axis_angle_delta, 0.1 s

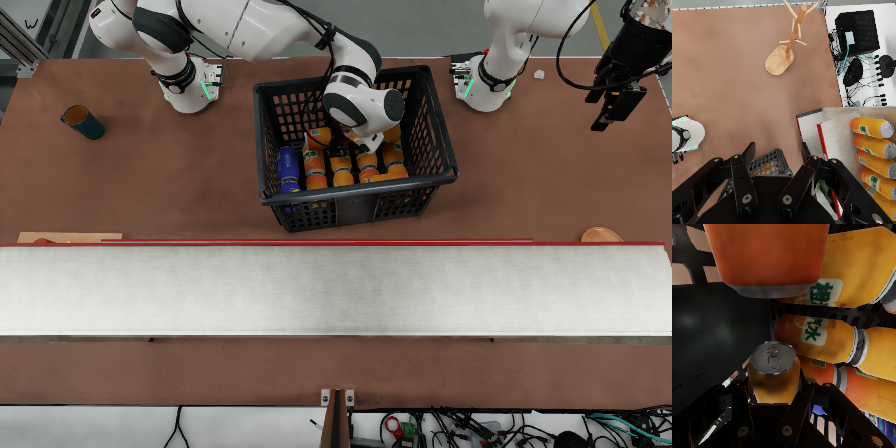R 236 -37 110, -30 -48 -83, 91 12 -39, 67. L 429 488 483, 24 7 -97, 95 -25 21, 77. Camera 830 11 1019, -32 -1 -95, 0 100 -1

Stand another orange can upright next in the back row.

right position: -0.2 0.2 0.1; rotation: 0.31 0.92 0.25 0.6; gripper: 2.6
left position: 0.0 0.0 0.0
